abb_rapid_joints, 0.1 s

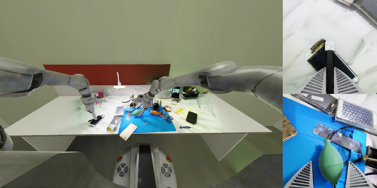R joints 7 -19 -119 -67 42 -8 40, 363 58 56, 14 45 -88, 92 27 28, 76. L joints -14 52 128 -67 -39 35 -57, 298 446 35, 1 0 -100, -86 -51 -1, 14. Base. Camera -236 25 592, 87 1 -50, 1 -100 0
T_ROB_R: MoveAbsJ [6.9,-19.3,-119.0,-66.8,42.3,-7.8,40.4], vmax, fine, tool0;
T_ROB_R: g_MoveTo 75.8;
T_ROB_L: MoveAbsJ [-14.2,52.0,128.2,-66.9,-38.9,34.7,-56.9], vmax, fine, tool0;
T_ROB_L: g_MoveTo 13.6;
Set_base [0.0,0.0,0.0];

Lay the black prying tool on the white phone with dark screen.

T_ROB_R: MoveAbsJ [6.1,-18.4,-118.9,-65.5,42.1,-7.4,40.4], vmax, fine, tool0;
T_ROB_R: g_MoveTo 77.3;
T_ROB_L: MoveAbsJ [-13.8,51.8,128.1,-66.5,-39.0,34.5,-56.7], vmax, fine, tool0;
T_ROB_L: g_MoveTo 0.0;
Set_base [-0.1,0.1,0.0];
